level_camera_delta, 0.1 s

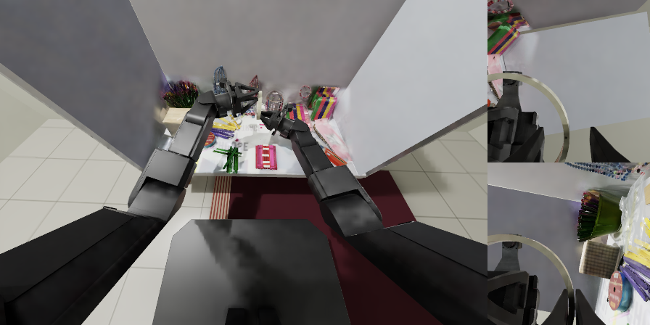R 69 385 456, -86 -8 50, 2 98 19, 6. L 40 290 441, 95 -6 30, 0 -99 -17, 35. Base. Camera 528, 0 86 51, 100 0 0

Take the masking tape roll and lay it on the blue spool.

R500500500500500500494 L505499501500500500499 B500500500
